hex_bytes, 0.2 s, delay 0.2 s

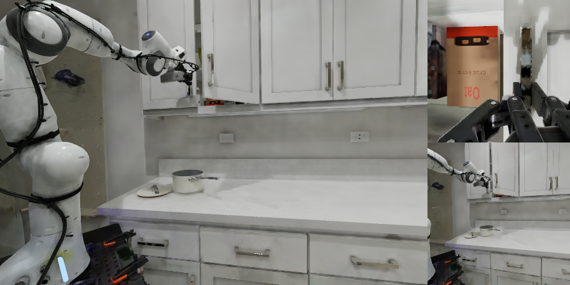R -141 -320 1042, 37 34 86, -92 0 39, 14. Camera 342, 0 4 100, 100 2 0

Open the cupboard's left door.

85A81770282780B810FEB
